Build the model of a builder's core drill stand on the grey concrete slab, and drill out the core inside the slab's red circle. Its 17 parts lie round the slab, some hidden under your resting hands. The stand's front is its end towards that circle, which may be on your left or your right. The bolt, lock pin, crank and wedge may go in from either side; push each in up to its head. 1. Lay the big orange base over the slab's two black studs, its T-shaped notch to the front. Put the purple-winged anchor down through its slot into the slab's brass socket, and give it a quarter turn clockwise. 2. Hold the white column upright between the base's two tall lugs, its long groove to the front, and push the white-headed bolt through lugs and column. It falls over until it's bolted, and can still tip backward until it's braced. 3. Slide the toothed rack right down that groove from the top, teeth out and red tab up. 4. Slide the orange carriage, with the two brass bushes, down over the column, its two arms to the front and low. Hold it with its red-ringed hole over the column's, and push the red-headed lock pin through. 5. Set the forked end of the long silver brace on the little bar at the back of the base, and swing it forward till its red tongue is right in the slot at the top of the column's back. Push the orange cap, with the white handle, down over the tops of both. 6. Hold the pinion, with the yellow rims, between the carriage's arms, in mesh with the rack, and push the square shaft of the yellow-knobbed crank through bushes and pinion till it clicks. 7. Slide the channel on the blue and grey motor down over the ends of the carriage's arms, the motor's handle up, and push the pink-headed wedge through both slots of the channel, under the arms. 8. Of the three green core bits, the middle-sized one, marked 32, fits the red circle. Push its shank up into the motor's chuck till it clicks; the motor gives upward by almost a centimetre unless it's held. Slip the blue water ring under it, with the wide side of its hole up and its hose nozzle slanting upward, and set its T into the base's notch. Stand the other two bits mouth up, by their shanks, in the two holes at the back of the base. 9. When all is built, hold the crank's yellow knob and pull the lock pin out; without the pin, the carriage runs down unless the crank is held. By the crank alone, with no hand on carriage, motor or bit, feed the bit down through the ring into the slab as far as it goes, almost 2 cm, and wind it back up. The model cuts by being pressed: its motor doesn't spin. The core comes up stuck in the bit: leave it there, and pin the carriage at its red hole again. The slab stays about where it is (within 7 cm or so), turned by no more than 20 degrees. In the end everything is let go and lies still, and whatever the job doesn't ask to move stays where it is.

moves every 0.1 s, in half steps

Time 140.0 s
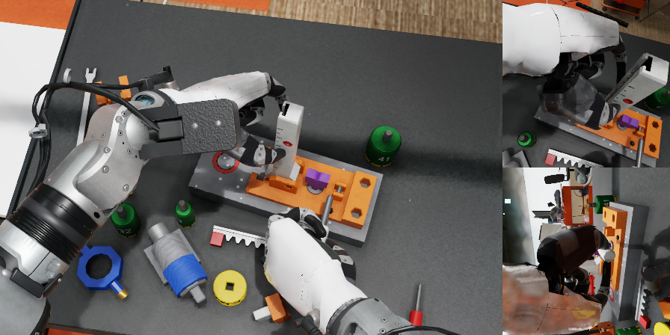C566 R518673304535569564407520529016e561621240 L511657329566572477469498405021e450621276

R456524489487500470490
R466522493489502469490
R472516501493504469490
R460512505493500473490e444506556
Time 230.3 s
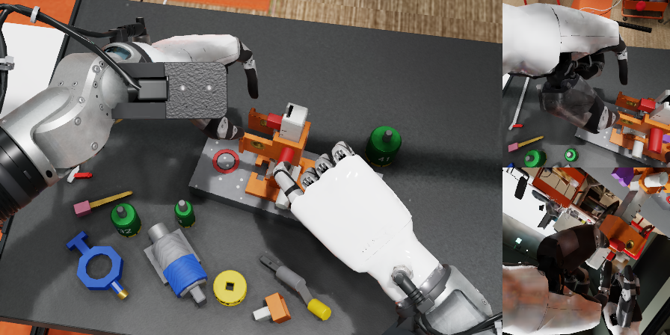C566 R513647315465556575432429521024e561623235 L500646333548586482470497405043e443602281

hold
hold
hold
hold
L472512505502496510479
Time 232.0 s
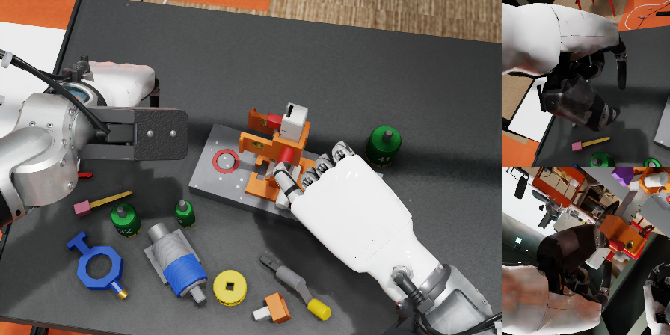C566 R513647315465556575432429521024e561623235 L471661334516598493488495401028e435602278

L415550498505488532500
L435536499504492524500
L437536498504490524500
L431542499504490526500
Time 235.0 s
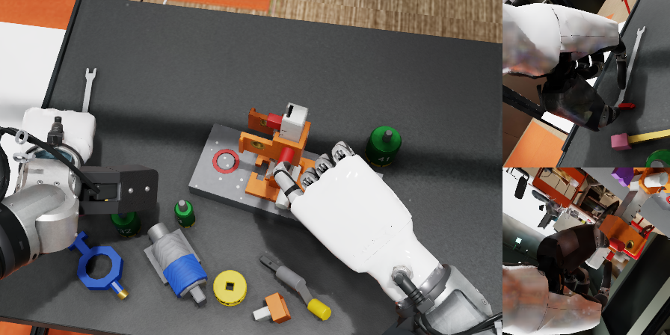C566 R513647315465556575432429521025e561623235 L447683332487599499503500400028e437613276

L499522496
L498526498
L499520504
L499514506
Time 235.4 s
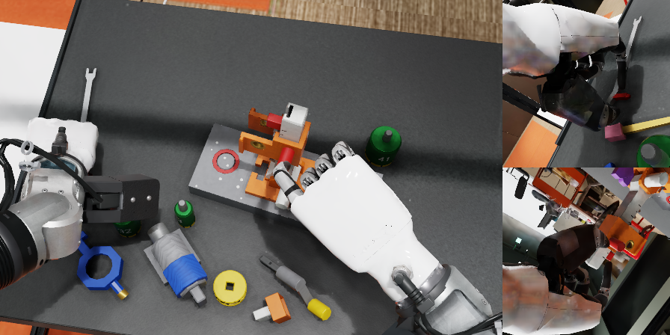C566 R513647315465556575432429521025e561623235 L447687331486599499503499400028e438616275

L499510504
L499504504
hold
L501504504502502500485
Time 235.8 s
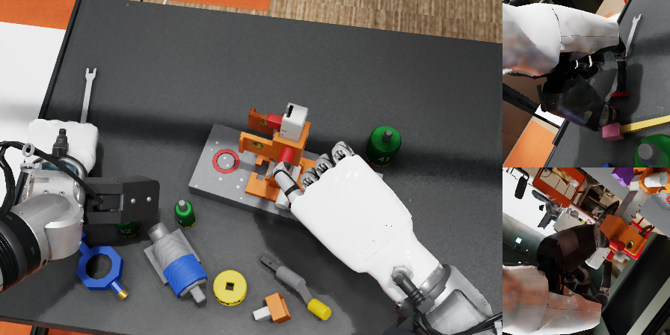C566 R513647315465556575432429521025e561623235 L446689332486599499503499400024e439617275

L500510502502502500485
L500508502502502500484
L500502502500500498492
hold
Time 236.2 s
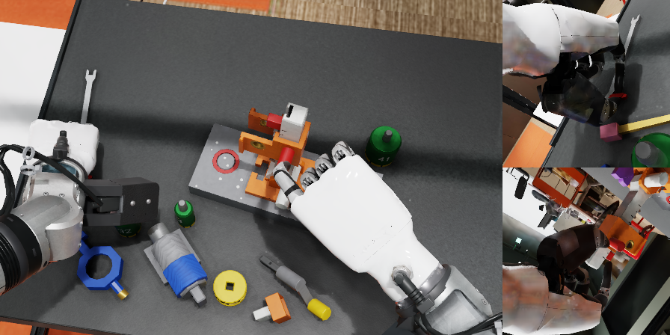C566 R513647315465556575432429521025e561623235 L446689332486599500502500400005e439617275

hold
hold
L502484500
L504466497
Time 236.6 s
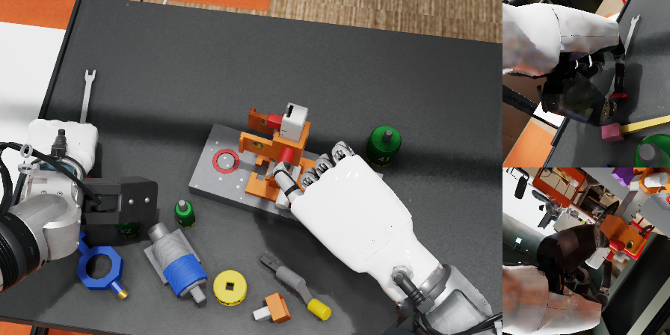C566 R513648315465556575432429521025e561623235 L446688332486599499502499400004e438616275

L506454497
L508448499
L506466499
L504484499
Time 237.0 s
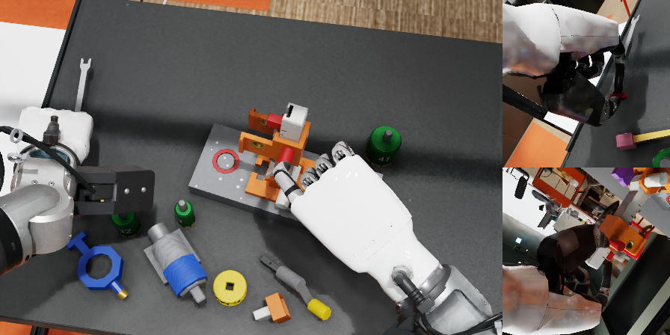C566 R513648315465556575432429521025e561623235 L447681332486599499502499400004e435612275

L502496502
L501496504
L501496504
L503494504
L503496504
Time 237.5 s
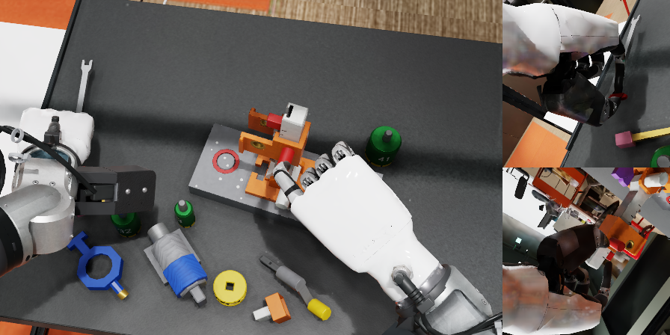C566 R513648315465556575432429521025e561623235 L447681331487599499502499400004e435612275

L500496502
hold
hold
hold
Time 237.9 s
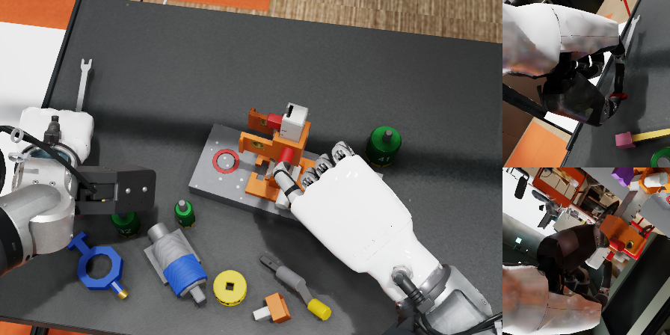C566 R513648315465556575432429521025e561623235 L447681332487599499502499400004e435611275

R515488495491502510500 L515474504507516503500
R531476491483506519500 L531448505513530504500
R540472485474508529500 L544438497517542507500
R539474481473510533500 L551444488516546510500
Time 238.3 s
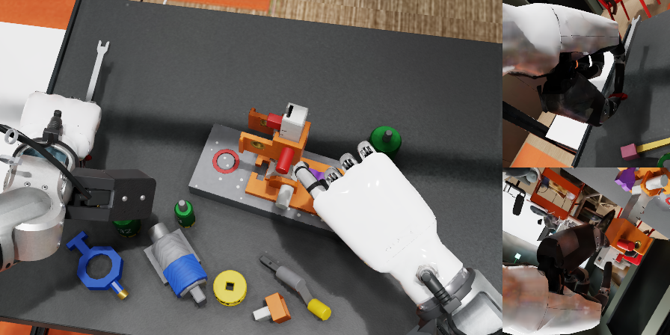C566 R518645313462560570440426531025e564620233 L451673332485599508487506401004e431607275

R539480477471510535500 L556448481516548512500
R538480475471510535500 L556446481516548512500
R541478477471510535500 L554448481518546511500
R540478475471508535500 L553448479518546511500
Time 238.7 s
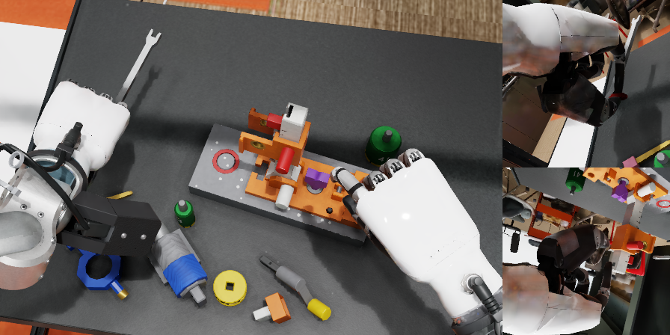C566 R525643308454564562456423547025e567615228 L459663329483596522461514409004e428601273

R542478475471508535500 L555448477518544511500
R544480474471510535500 L555446477518544513500
R546480472471510535500 L557448474518544513500
R546478470474510537500 L553450475520544513500
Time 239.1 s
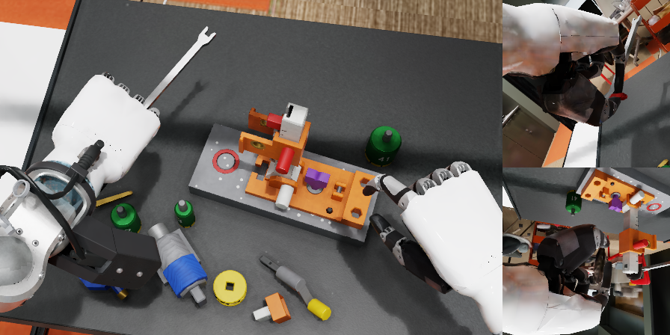C566 R532641303444564553474426562025e569610224 L468653326484592537439520424004e426596272

R548478470474510537500 L552452473521544515500
R550478469476510538500 L554452473521542515500
R552478469476510538500 L556454470521542517500
R553478467478510540500 L556456470521542517500
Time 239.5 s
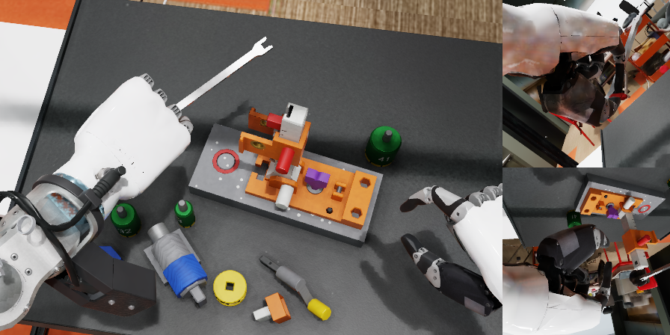C566 R539638298433558546492433573025e570606222 L476644322487585551421522443004e426591272

R555482465478508540500 L554462471521540519500
R555484463478508540500 L554466469520540521500
R542488475486506525500 L552474469520538525500
R524490486492504513500 L552482469518538525500
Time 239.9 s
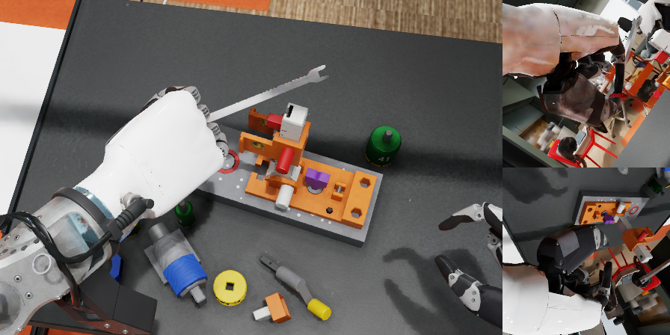C566 R546636292424549543506441580025e570606221 L484638318490576564408517465004e428588272

R513498496 L550492471517538528500
R510500498 L546498472517536530500
R510500500 L546504472517534532500
R510498500 L544508474518532534500
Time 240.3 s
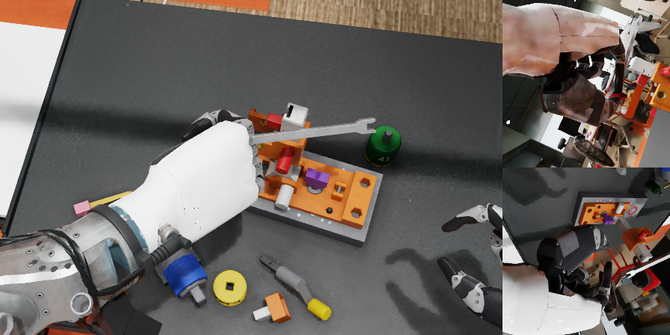C566 R546636292424549542507441581025e570606221 L493637314492567574401503486004e432586275

R508500499 L542510475518532534500
R506502499 L541512477518530534500
L537516478518530534500
L537516480518530534500
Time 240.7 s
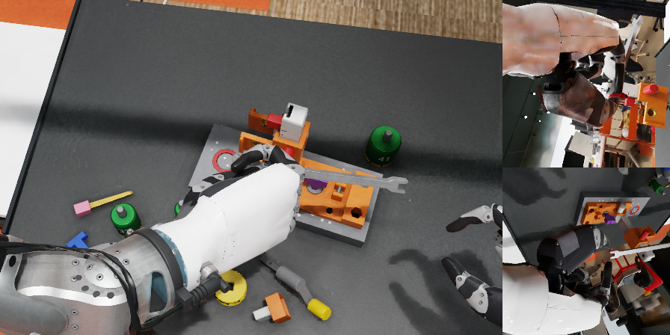C566 R547636292424549543508442581025e570605221 L500638310495558581401484505004e440584279

L535516480518528534500
L535518480518528534500
L531516481517526532500
L526514486517522528500
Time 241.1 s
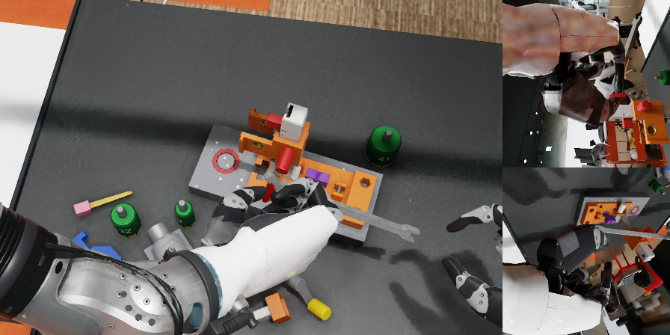C566 R547636292424549543508442581025e570605221 L507640306500549587408465519004e448582281

L520512489514518522500e530506507
L511510494508510513500e515508506
L512506496508508509500
L517504491508510509500
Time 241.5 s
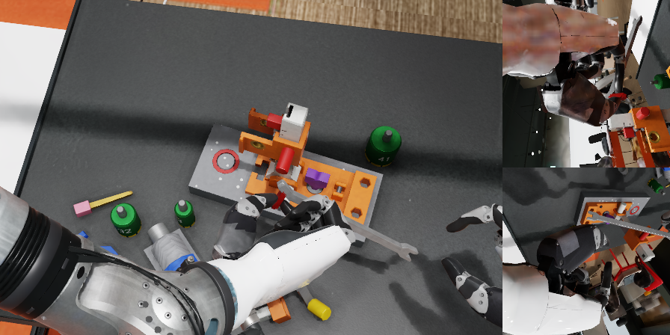C566 R547636292424549543508442581025e570605221 L509642305502544590413456524004e452582281

L516506489508512513500
L515506491508512513500
L515508493508510511500
L512506496506508509500
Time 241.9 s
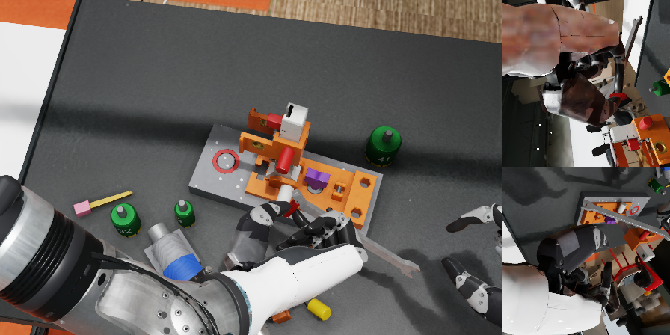C566 R547636292424549543508442581025e570605221 L512642303506540591418450528004e455582282

L506504499505504505500
hold
L500504498
L500504500
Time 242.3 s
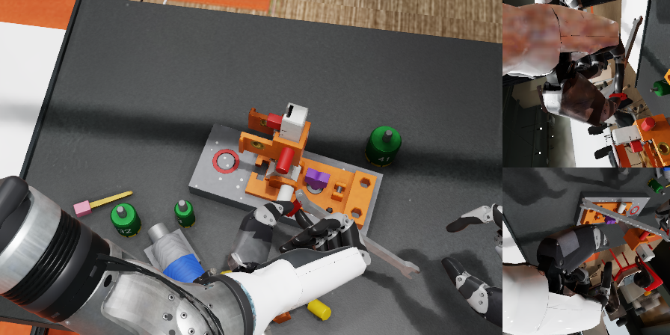C566 R547636292424549543508442581025e570605221 L512642303506539592419448528004e456582282

L500504498
L500504498
hold
hold
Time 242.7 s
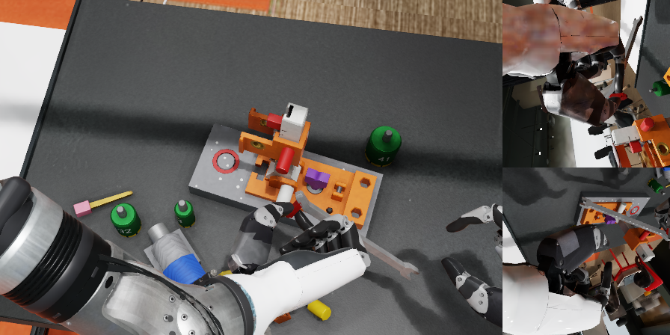C566 R547636292424549543508442581025e570605221 L512643303506539592419448528004e457582282

hold
hold
R493498509490498489500
R487498520478494479500
R482500527470492477496
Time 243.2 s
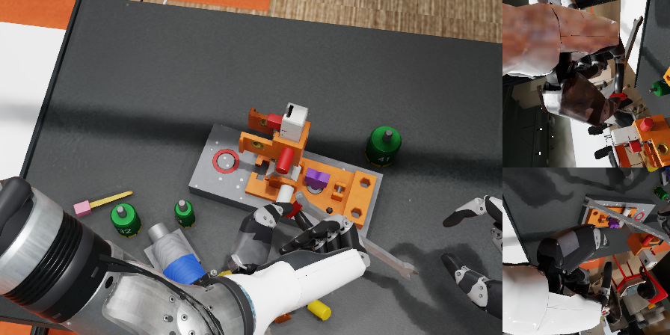C566 R546636294428559536501448585025e570600222 L512643303506539592419448528004e457582282

R480508526466494479500
R481514519464496480500
R481514517462498478500
R481512517462498478500
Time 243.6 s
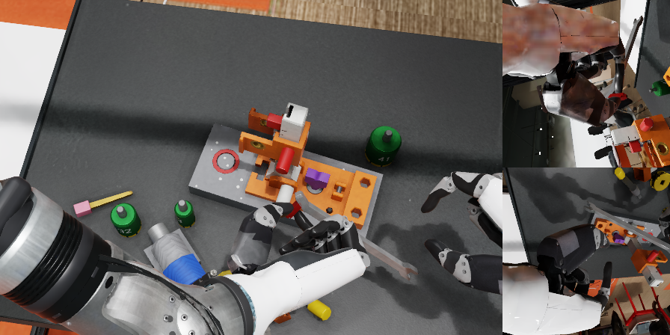C566 R542637297435574520491467594025e570594225 L512643303506539592419448528004e457582282

R482512515462500476500
R484512513464500476500
R486512512463502474500
R486510512465504473500
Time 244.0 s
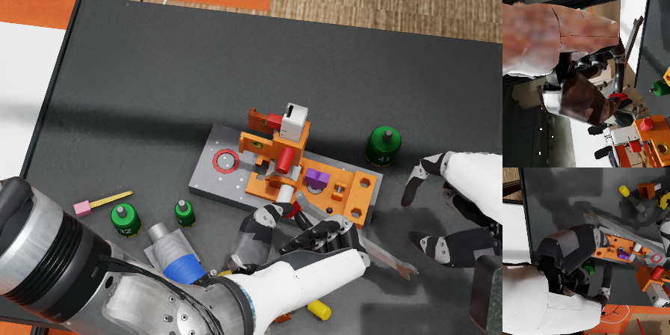C566 R539638299446584501486490599025e570593229 L512643303506539592419448528004e457582282

R487510510465504471500
R489512508465506469500
R489510508465506469500
R493510507466508467500
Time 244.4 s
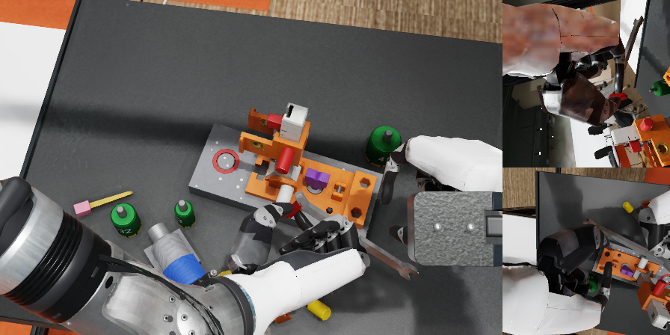C566 R534639300460590482487513598025e568595239 L512643303506539592419448528004e457582282

R493508507466510467500
R495508507468512467500
R493508509470512466500
R497514507476514467500
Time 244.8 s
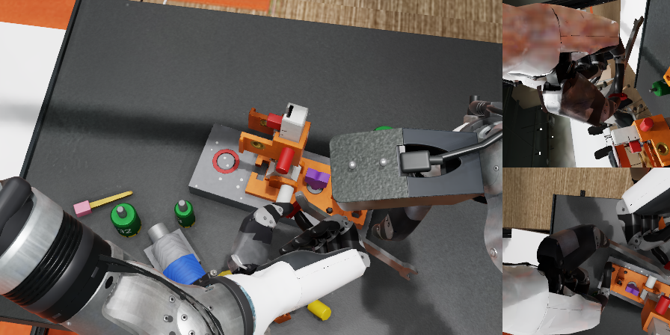C566 R531641300475590464493535593025e563595251 L512643303506539592419448528004e457582282

R497516507481512471500
R501512506488510476500
R502508510497506484500
R504508510503504491500
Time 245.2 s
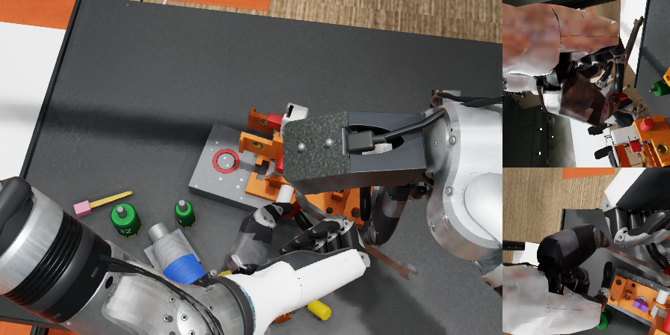C566 R530644299483588456502545589025e559594257 L512643303506539592419448528004e457582282

R502506510507500495500
R498508511507498495500
R498504512507498495500
R500500514508500497500
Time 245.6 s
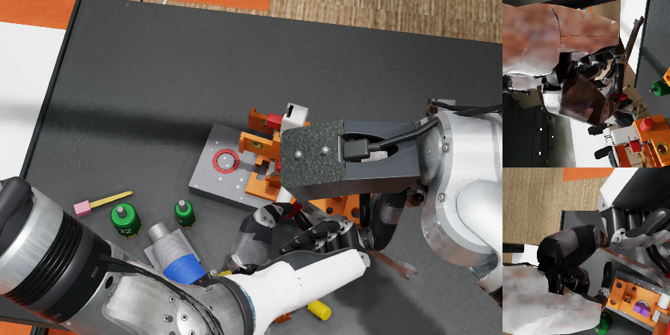C566 R530647298483588455503546589025e559595257 L512643303506539592419448528004e457582282

R498494514508500497500
R498492514510498496500
R499490516510498496500
R499490516510498496500
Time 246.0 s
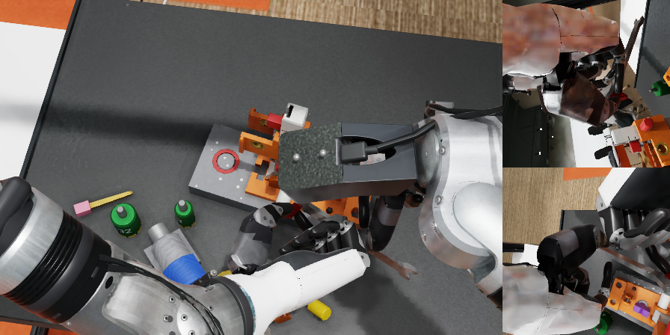C566 R530647298484588456503545589025e559595257 L512643303506539592419448528004e457582282

R500492514508500499500
R500492510
R497494509
R498496502
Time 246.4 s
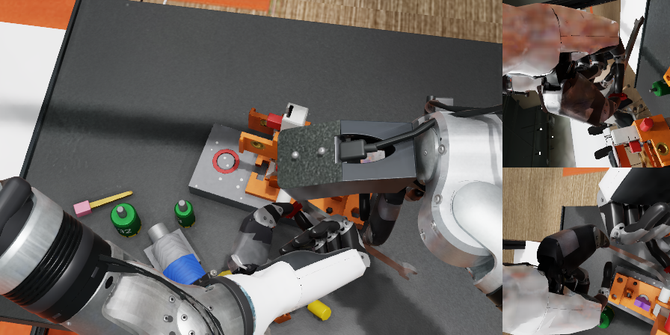C566 R530646300484590458503543590025e559595257 L512643303506539592419448528004e457582282

R500498502
hold
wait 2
R500514498495494505500
R500524498491490510500
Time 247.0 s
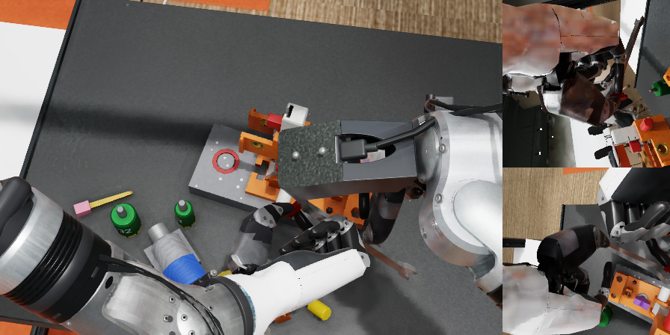C566 R530647300484589458501543590025e559596257 L512643303506539592419448528004e457582282

R497528496490490514500
R494526491492494511500
R492520491497496507500
R490520489
